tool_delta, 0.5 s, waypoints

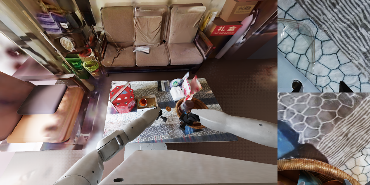R 381 823 182, 1 100 -1, -75 1 66, 32. L 167 912 270, 12 98 15, -60 19 -78, 32. Base. Camera 1035, -2 86 52, 100 2 0

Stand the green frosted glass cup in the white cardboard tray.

R500497501500500500501 L503498501500500500501
